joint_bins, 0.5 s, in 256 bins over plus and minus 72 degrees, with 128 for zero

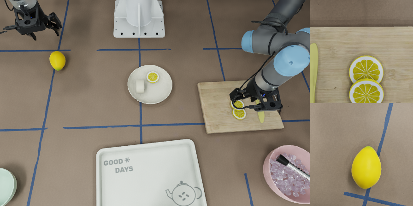R joints 26 -102 134 -83 110 56, 240 -385 139, -7 -3 -100, 24 -97 1, 87. L joints -52 -109 -91 -101 -126 -49, 526 417 67, -5 0 -100, 3 -100 -1, 80. Camera 854 -1 801, -41 7 -91, 6 100 5

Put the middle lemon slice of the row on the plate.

128 128 128 128 128 128 254 129 128 131 125 129 127 125
